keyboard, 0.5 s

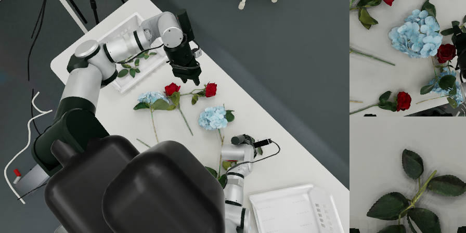R 390 1017 36, 54 83 15, 30 -2 -96, 82. L 64 755 290, 35 84 -41, 79 -50 -36, 50. Camera 1056, 0 98 18, 100 0 0

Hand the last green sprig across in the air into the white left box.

R> d6 f7 w2 L> x1
